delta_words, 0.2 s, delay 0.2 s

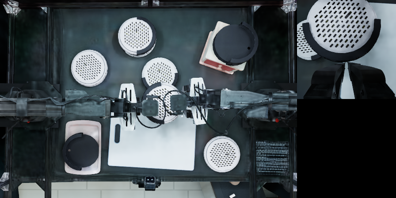R 123 751 13, -36 93 -2, 8 1 -100, 51. L -43 741 -4, 41 91 1, 2 0 -100, 3. Camera 867, -1 100 3, 100 1 0

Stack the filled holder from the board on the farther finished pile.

R left 40 up 21 away 57 cw 2 tipleft 4 close 1 L left 14 up 5 away 64 tipright 1 close 1
